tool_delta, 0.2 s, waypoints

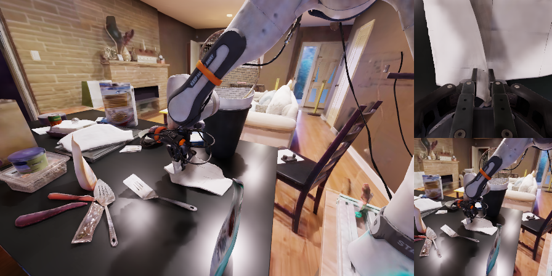R -90 371 539, 0 100 -1, 86 -1 -50, 18. Camera 431, 2 41 91, 100 -4 0

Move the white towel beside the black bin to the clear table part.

R504496509502501501482
